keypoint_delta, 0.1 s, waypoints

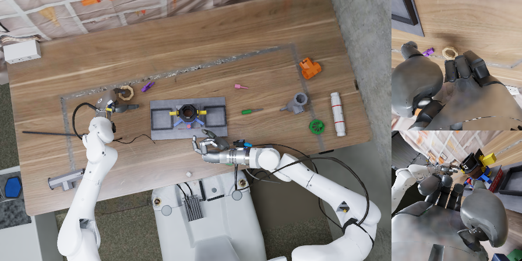R 13 1272 195, -57 8 82, 82 -1 57, 28, tips -49 -140 239, -46 -178 238, -11 -127 172, 11 -127 167, 23 -134 139. L -270 1305 330, 44 90 -1, -67 33 67, 81, tips -85 120 218, -86 218 218, -32 148 127, -13 151 125, 2 166 111. Camera 1384, 0 99 16, 100 0 0

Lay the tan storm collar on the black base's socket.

R499500500497500498504500503t500500500i500500500 L499502507466498521485521519t500500500i500500500r500500500
